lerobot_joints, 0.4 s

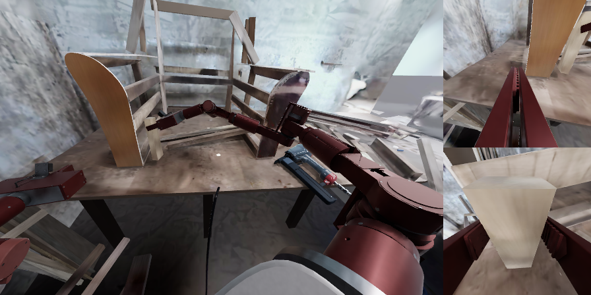R joints 1 57 16 -63 116 41 -30, 798 -148 208, 55 74 -39, 76 -64 -14, 53. L joints 44 97 -58 -108 6 73 -19, 658 153 172, 91 -32 -25, -33 -95 0, 0. Base. Head -36 33. Camera 86 -31 508, 67 -52 -53, -58 -81 6
{"right_j1.pos": 1.4, "right_j2.pos": 57.5, "right_j3.pos": 15.8, "right_j4.pos": -63.0, "right_j5.pos": 115.8, "right_j6.pos": 41.1, "right_j7.pos": -29.7, "right_grip.pos": 57, "left_j1.pos": 44.4, "left_j2.pos": 97.2, "left_j3.pos": -57.9, "left_j4.pos": -107.9, "left_j5.pos": 6.2, "left_j6.pos": 72.9, "left_j7.pos": -19.3, "left_grip.pos": 0, "forward.pos": 0.0, "left.pos": 0.0, "turn_left.pos": 0.0, "pan.pos": -36.0, "tilt.pos": 32.9}

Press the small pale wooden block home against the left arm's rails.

{"right_j1.pos": 0.7, "right_j2.pos": 57.7, "right_j3.pos": 16.4, "right_j4.pos": -62.4, "right_j5.pos": 116.8, "right_j6.pos": 41.0, "right_j7.pos": -30.8, "right_grip.pos": 13, "left_j1.pos": 44.4, "left_j2.pos": 97.2, "left_j3.pos": -57.9, "left_j4.pos": -107.9, "left_j5.pos": 6.2, "left_j6.pos": 72.9, "left_j7.pos": -19.3, "left_grip.pos": 0, "forward.pos": 0.0, "left.pos": 0.0, "turn_left.pos": 0.0, "pan.pos": -36.0, "tilt.pos": 32.9}
